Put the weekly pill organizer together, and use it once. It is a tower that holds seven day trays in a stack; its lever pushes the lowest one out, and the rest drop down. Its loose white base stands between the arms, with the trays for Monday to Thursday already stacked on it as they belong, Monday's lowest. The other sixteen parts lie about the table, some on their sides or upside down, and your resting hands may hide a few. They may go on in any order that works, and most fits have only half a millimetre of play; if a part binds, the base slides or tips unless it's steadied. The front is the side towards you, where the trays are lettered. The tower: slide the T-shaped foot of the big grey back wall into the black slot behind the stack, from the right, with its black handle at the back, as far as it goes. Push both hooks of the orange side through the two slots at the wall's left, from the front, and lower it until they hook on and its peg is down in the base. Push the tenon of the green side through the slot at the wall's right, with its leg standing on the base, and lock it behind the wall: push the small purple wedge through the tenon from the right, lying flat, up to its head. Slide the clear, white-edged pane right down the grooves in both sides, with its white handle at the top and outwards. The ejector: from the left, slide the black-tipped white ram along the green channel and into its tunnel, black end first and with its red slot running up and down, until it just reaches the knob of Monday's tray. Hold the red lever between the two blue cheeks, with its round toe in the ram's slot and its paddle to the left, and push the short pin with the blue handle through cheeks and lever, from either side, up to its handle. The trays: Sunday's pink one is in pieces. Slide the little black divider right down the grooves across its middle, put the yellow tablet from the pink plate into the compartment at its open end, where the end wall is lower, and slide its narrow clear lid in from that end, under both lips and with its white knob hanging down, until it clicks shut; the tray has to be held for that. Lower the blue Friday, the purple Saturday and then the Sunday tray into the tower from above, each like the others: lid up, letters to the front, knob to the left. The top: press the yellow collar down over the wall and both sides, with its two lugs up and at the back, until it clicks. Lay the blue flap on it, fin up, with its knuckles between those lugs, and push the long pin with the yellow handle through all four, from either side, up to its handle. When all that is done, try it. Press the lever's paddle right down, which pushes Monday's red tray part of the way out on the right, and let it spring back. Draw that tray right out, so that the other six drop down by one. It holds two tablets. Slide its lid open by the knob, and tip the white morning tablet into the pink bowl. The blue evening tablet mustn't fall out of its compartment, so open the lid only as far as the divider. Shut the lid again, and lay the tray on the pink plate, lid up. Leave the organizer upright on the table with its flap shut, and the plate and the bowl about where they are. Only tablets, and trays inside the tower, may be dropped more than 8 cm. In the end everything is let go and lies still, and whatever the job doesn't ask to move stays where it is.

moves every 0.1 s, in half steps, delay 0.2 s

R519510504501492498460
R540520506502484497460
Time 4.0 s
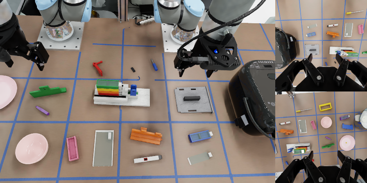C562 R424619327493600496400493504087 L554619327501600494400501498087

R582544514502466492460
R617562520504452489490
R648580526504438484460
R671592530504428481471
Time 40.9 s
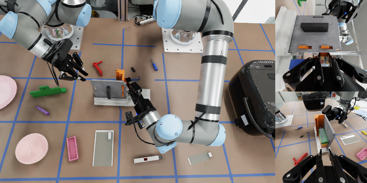C562 R455668352564576486479499402027 L501667351450498586500400497029

hold
hold
L500502500498500499514
L500502500498500499512
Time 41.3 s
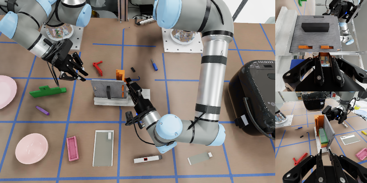C562 R455668352564576486479499402027 L501668351450498586500400498029

L500502500498500499512
L500502500498500499512
L500502500498500499512
hold
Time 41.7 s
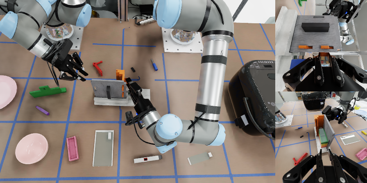C562 R455668352564576486479499402027 L501668351450499586500400498035

hold
hold
hold
hold
hold
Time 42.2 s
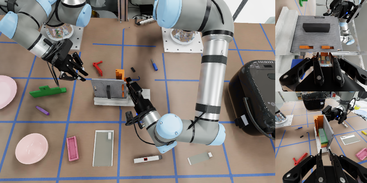C562 R455668352564576486479499402027 L501668351450499586499400499040

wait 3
R477502496501496498500 L507500488
R456504493501492498500 L514500476
R408510488502484497500 L521500462
R370516482501478494500 L528504449
R334522478502472492500 L528504454
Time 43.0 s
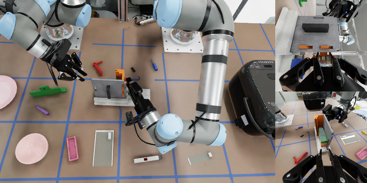C562 R453668352564575487481499402027 L501667350450499586499400499040

R310526476501466489500 L525504459
R294534474502464488500 L518504471
R287542475501462487500 L511504481
R285552474502462485500 L506502490
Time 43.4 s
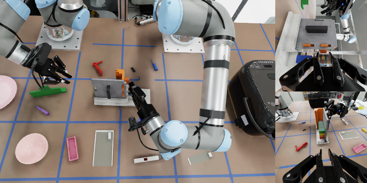C562 R435671349567574495491500400027 L504668345450499586499400499040

R285560474502464485500 L504502493
R293568476502464485500 L502502497
R300572477502466485500 L501502498
R323570481501470487500
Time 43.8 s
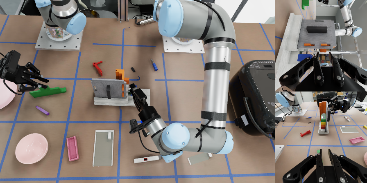C562 R409676346571570506507501400027 L505668343450499586499400499040

R344564484500474488500
R379552487500480491500
R406540488499484493500
R438526493500490496500
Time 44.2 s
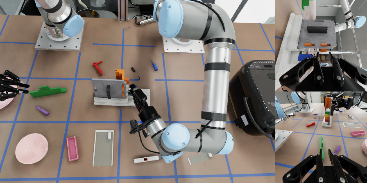C562 R387684343573566516520501402027 L505668343450499586499400499040

R462516495500494496500
R479510497
R489506499
R496504500
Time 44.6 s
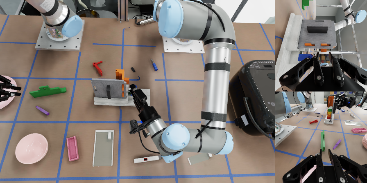C562 R379688342574565520525501403027 L505668343450499586500400499040

hold
hold
hold
hold
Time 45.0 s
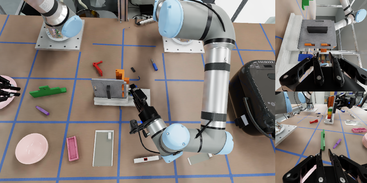C562 R378689342574564520526500403027 L505668343450499586500400499040

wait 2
R512514502
R526528507
R542546512
R556560515
R556558515
R554552514
R542538512
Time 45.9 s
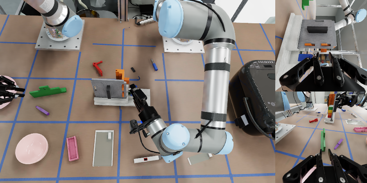C562 R381693343574564520526500403027 L505668343450499586500400499040

R532528509
R522518506500500500494
R514510503500500500494
R508506502500500500473
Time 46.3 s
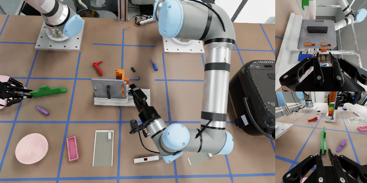C562 R387698345574564520526500403027 L505668343450499586500400499040

R504504500500500500473
R503502502500500500476
R502502501500500500479
R502500501500500500488
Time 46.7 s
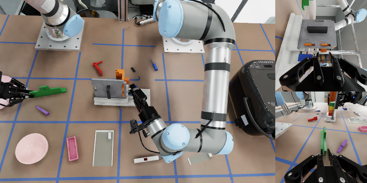C562 R388699345574564520526500403017 L505668343450499586500400499040

R502500501500500500491
R502500501500500500491
R502500501500500500491
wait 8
R500480500 L504498509492492498500
R500460500 L506496517482484495500
R515424513509506509491 L514492536463468488500
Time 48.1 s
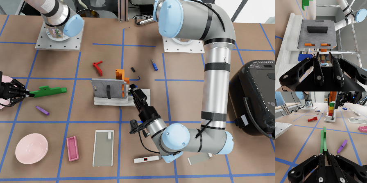C562 R388699345574564520525500403009 L505668343450499586499400499040

R528394525516512520491 L522486551448454482500
R560384552532526541491 L527482566433442476500
R588384577546540558491 L531478575422434472500
R609390596552552570491 L526480581415430468500
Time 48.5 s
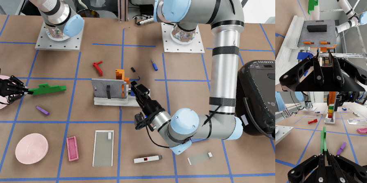C562 R389692346573566520523504403009 L507667347441512580495401511040

R621396607554562580491 L519482584411430466500
R630400612551572586491 L499486584408430464500
R635402610549578589491 L481490583407430462500
R643406596549584592491 L455496580407432462500
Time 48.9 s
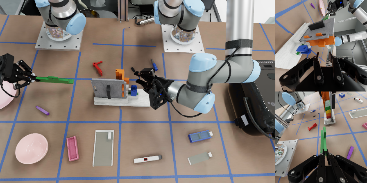C562 R402678356557579523500528404009 L510664356426544551475412540040

R651410582550590595491 L437500575411436462500
R619432558540572573491 L437500563427446471500
R633436538546578574491 L419502562428448469500
R601452520535560556491 L430498552440456476500
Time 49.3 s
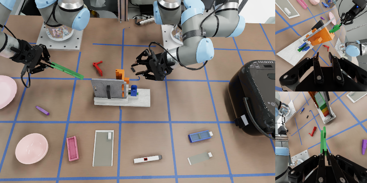C562 R417668368534590527460540417009 L507664364427567512450435558040

R618454506544568561491 L411500556436454471500
R633460487551574565491 L402502557433450469500
R652460470560584573491 L391502560430448465500
R659464461560586577491 L394502558433450467500
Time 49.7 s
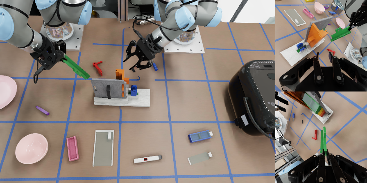C562 R431662371519592535429537441009 L498666370437576481432459561040

R659468454558582581491 L402498553438454472500
R642478456549570573491 L422494546450464479500
R625486457539556565491 L438492534460472485500
R596496464526538547491 L460494523474482490500
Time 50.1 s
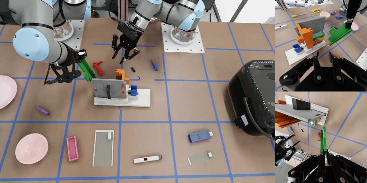C562 R449657366507584553405522478009 L486667377456575450417487553040

R572506469516522529491 L476496514485488494500
R547506478509512517491 L486498508491494495500
R528506486503506506491 L494500503
R516504493
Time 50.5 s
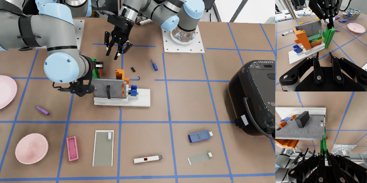C562 R462656362500577563400502498009 L480666380465570437412498547040

R507502495
hold
hold
hold
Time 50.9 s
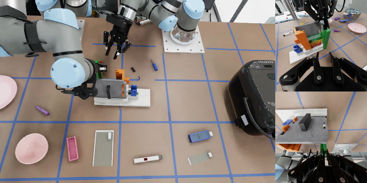C562 R465657361500577564400500500009 L480666381467569436411499546040

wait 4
R499500497
R501500494
R501500489
R501500487499500502491
R501500487
R501500487
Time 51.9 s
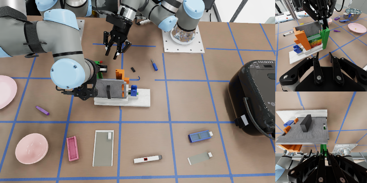C562 R465657360500577564400500500009 L479666380467569436411499546040

R500500488
R500500488
R499500490
R498500495
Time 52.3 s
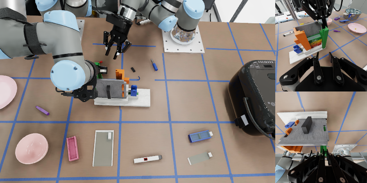C562 R465657358500577564400500500009 L479666380466569436411499546040

R497500496
hold
hold
hold
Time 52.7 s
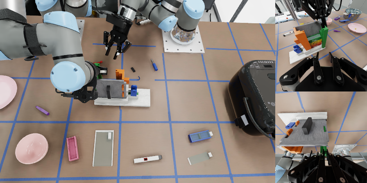C562 R465657357500577564400500500009 L480666380467569436411499546040

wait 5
R500500496
R500500491
R501500487
R501500482
R501500478
R501500473
R501500473
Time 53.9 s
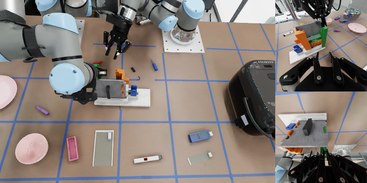C562 R465657356499577564400500500009 L480666380467569436411499546040

R501500473
R501500478
R501502482
R501502487
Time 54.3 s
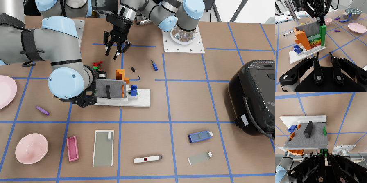C562 R465657353499577564400500500009 L480666380467569436411499546040

R500502491
R500500496
hold
hold
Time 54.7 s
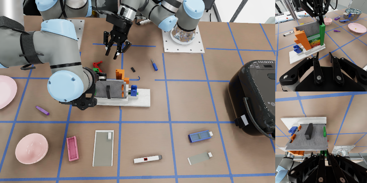C562 R465657351499577564400500500009 L480666380467569436411499546040

hold
R501500498501500498514
R500500500501500498512
R500500500501500498512
R500500500500500500512
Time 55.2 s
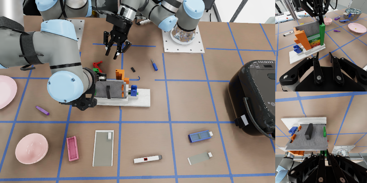C562 R465657351500577564400500500009 L480666380467569436411499546040

R502500501500500500509
hold
hold
hold
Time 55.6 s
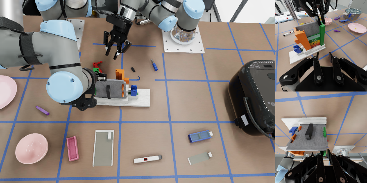C562 R465657350500577564400500500021 L480666380467569436411499546040

R500484488
R500468475
R480454454495514513511
R462444437488530525511
R423456432476562546511
R394472431467588564511
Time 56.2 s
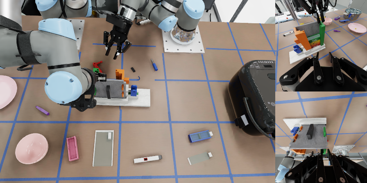C562 R465654348500577563400499501021 L480666380467569436411499546040

R370490437459612573505
R357508440455628576500
R351532442454636570500
R350552444451638567500
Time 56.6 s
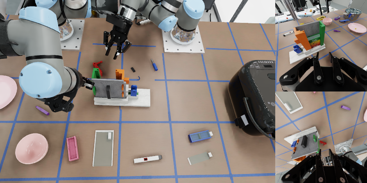C562 R454650340500584554408478534032 L480666380467569436411499546040

R355580448453636559500
R358602450455632552500
R368624454457628545500
R373638456459622537500
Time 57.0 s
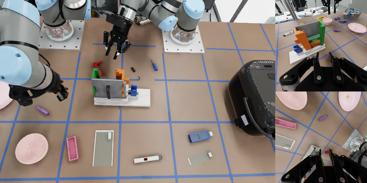C562 R436656333499593536450468581032 L480666380467569436411499546040

R383640460463616530500
R388640463464610523500
R403624469467596518500
R414612473472584514500
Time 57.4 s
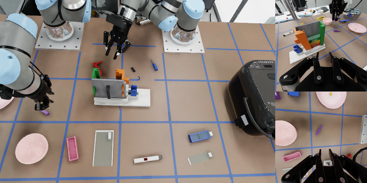C562 R421672327498598520502480598032 L480666380467569436411499546040

R434588479479566509500
R449568485483550506500
R466544490489532503500
R478526494495520502500
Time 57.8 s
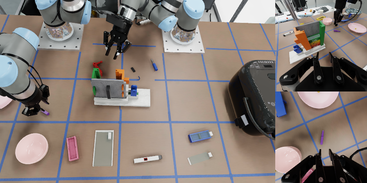C562 R411686323497600509538493592032 L480666380467569436411499546040

R488514498497510501500
R493506501
R496504500
hold
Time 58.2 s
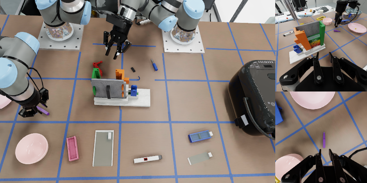C562 R408690322496600505548497588032 L480666380467569436411499546040

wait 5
R501518503
R500536504
R498556503
R497572505
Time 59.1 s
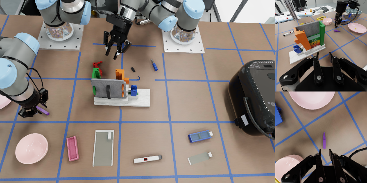C562 R407691322496600505548497587032 L480666380467569436411499546040

R497570505
R497564505503500499500
R498550503
R499536502
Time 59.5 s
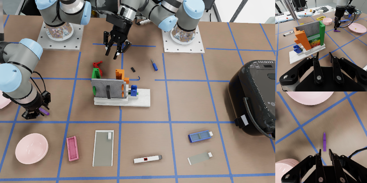C562 R407698323496600505548497587032 L480666380467569436411499546040

R499524502500500500494
R500514500500500500494
R500508500500500500468
R500504500500500500468
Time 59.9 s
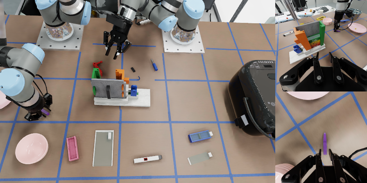C562 R407703323497600506548496587032 L480666380467569436411499546040

R500502500500500500471
R500500500500500500474
R500500500500500500483
R500500500500500500488
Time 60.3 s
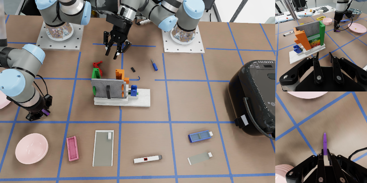C562 R407704323497600506548496587014 L480666380467569436411499546040

R500500500500500500488
R500500500500500500488
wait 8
R500480500
R500460500
R510430506498522499490
R519402506497546498490
R539404517497592498490
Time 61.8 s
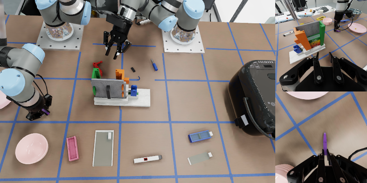C562 R407703324497600507549496587012 L480666380467569436411499546040

R555414524497628498490
R567426531497658496490
R576436536499674497490
R580442538503684495490
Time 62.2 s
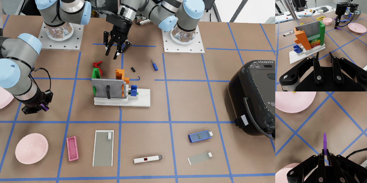C562 R411692325500600506574496567012 L480666380467569436411499546040

R583444540506692494490
R587444542508698493490
R588444543511706492490
R592442545514712492490
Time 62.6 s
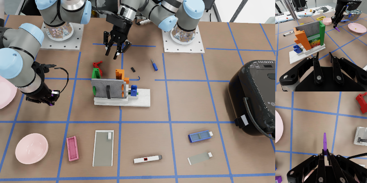C562 R419686329505600505600495507012 L480666380467569436411499546040

R594440546517718491490
R592442545519714490490
R590442544522708489490
R588452543522684489490
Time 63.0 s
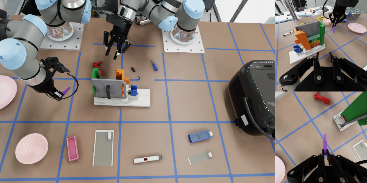C562 R427681333510599503582493443012 L480666380467569436411499546040

R588460540519660490490
R581472536516622493490
R573484529512584495490
R552492522506548497490
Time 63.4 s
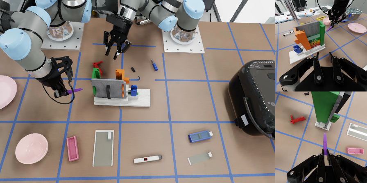C562 R436676337515599501529497404012 L480666380467569436411499546040

R533496511504524497490
R519498506501512498490
R510498503
R506498501
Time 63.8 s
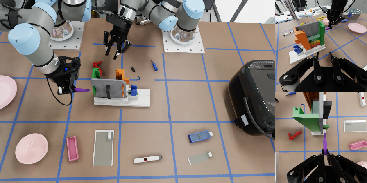C562 R443675340517599501502501400012 L480666380467569436411499546040

hold
hold
hold
hold
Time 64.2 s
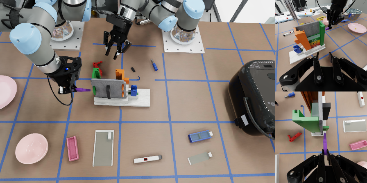C562 R444675340517598501500501400012 L480666380467569436411499546040

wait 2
R505502503
R512502507500502500490
R515502506
R516502504
R515500502
